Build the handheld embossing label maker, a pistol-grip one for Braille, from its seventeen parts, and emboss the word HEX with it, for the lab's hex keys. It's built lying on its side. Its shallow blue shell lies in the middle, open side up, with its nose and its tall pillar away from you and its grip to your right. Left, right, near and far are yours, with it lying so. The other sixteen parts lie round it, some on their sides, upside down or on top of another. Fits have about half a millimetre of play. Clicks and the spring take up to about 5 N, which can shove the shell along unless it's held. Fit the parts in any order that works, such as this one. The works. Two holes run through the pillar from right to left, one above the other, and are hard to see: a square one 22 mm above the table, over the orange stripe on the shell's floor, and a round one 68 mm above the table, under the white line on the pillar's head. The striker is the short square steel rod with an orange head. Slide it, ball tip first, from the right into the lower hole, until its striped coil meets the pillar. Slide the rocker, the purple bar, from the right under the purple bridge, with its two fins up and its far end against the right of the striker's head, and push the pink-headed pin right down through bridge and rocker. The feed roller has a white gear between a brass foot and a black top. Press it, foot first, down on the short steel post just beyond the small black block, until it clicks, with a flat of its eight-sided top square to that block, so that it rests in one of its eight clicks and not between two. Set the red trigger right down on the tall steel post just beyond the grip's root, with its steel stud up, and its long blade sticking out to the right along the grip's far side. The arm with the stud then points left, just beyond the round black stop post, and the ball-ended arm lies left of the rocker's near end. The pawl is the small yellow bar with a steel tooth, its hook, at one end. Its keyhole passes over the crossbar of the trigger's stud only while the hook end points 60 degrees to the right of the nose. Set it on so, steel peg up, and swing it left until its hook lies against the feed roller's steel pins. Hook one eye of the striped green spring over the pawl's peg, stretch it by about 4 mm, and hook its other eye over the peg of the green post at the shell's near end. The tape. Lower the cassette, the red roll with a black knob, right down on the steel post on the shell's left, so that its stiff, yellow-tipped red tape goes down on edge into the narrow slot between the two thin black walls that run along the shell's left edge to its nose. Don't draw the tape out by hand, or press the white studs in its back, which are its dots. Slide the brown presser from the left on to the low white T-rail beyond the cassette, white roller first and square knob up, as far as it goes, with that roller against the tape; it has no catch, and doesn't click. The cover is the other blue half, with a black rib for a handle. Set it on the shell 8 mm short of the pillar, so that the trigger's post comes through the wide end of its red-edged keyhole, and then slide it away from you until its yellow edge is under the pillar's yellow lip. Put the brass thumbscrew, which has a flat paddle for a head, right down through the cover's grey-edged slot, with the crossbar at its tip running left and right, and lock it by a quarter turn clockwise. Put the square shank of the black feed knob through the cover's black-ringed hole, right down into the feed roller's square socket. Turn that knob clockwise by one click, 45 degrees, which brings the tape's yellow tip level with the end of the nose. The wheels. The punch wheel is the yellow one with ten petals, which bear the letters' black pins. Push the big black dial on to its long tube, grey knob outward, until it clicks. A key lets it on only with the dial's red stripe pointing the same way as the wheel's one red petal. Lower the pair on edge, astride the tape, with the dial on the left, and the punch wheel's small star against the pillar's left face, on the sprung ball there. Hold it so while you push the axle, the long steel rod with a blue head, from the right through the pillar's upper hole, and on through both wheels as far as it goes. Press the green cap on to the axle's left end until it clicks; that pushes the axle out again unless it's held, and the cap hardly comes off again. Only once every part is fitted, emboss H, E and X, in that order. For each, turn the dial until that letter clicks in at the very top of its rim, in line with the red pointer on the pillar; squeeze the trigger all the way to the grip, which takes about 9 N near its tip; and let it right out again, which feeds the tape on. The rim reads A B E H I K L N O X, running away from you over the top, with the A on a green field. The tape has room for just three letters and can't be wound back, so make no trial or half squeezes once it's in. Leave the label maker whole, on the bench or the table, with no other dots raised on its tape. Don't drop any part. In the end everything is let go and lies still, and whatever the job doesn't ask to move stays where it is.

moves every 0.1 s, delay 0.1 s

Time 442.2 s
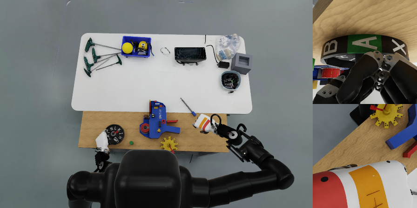C573 R567790299480594473427504568028e618699242 L439820296553564555428500569029e422752199

R533488515504511497500
R532488515504511497500
R530488514504510497500
R525490512503508498500
R520491511502507499500
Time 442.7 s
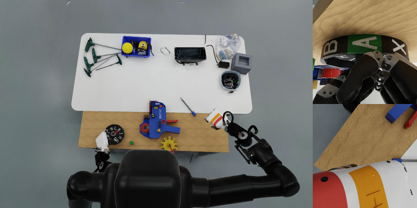C573 R582785306481596482440503580028e618694237 L439820295553565555428500569029e422752199

R513494508502505499500
R511495506502504499500
R510495506502503499500
R510495506502503499500
R508496505501503500500
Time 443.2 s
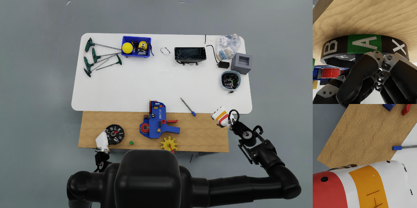C573 R589782309482597486447502585028e618692235 L439820295553565555428500569029e422752199

R506497504
R505497504501502499500
R505497504
R505496503501502500500
R506496503
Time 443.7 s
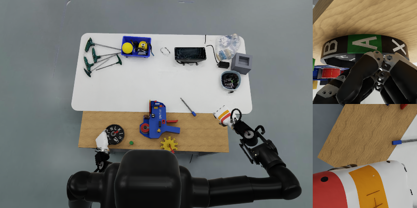C573 R591781310482598487450502586028e618692235 L439820295553565555428500569029e422752199

R504497503501502500500
R501498503
R500499502
hold
hold
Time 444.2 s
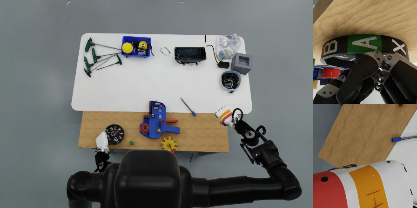C573 R593780311482598488452501587028e618692235 L439820295553565555428500569029e421751199

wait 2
L500491500
L500481500
L510477501501505498490
L521478503502510496490
L529484505503513495490
L532490505503515495490
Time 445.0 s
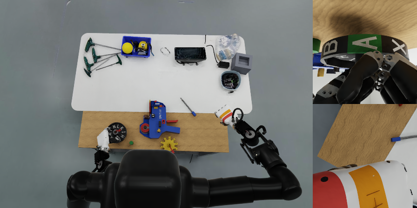C573 R593780311482598489452501587028e618692235 L446810297560561552434502575029e419750198

L524495505502512497490
L524494505503511497490
L531493504503514496490
L524495503502511497490
L522495503503512497490
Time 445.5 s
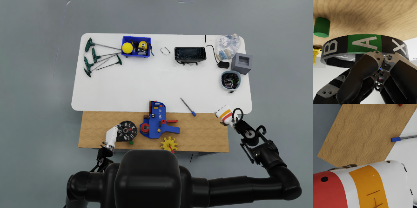C573 R593780311482598489452501587028e618692235 L461807299575553539452502588029e416751202

L530494501503515497490
L522495501502511498490
L522494501503512498490
L529493498503515498490
L522494500502511498490
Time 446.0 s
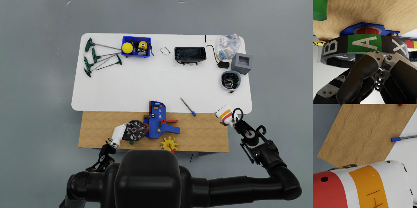C573 R593780311482598489452501587028e618692235 L474803299585547524473500596029e413753208

L522494499503512498490
L528494496503516499490
L519495498502511500490
L519494499503511500490
L528494493503516499490
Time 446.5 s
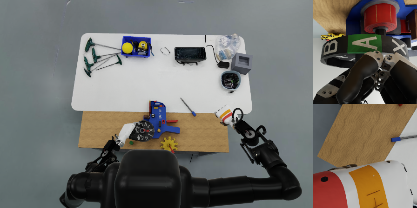C573 R593780311482598489452501587028e618692235 L486800297589544507495496600029e412754215

L532492493503519499490
L530492493503519500490
L528492493504519501490
L527493492504519502490
L526494492504519503490
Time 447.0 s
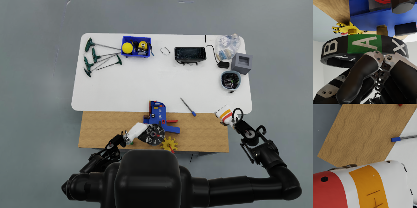C573 R593780311482598489452501587028e618692235 L503797291586545476531491595029e412756228

L526493491503519503490
L525494491503518503490
L524494491503518504490
L521495491503518505490e507496537
L521495492503518505490e509494539
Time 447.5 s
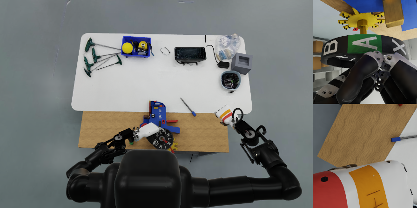C573 R593780311482598489452501587028e618692235 L515795285570552452561491579029e415756243

L518497493504518507490
L518497493503518507490
L517498493502517507490
L516499493502516508490
L510498496502510505490
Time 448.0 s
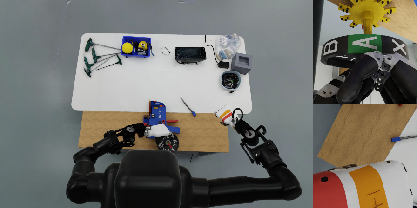C573 R593780311482598489452501587028e618692235 L522795280547561437581498559029e421754258

L506502500502505501490e505492515
L502509499500503501490e501493511
L499510503
L500508502500501502490
L501505499
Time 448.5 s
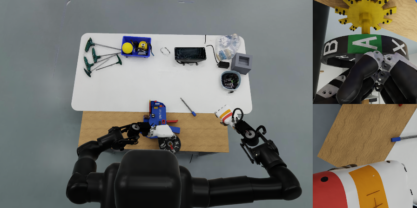C573 R593780311482598489452501587028e618692235 L524798280540564434585500552029e425751264

L501504499
L500506500e499496505
L500506500e499496506
L498506504
L498505502
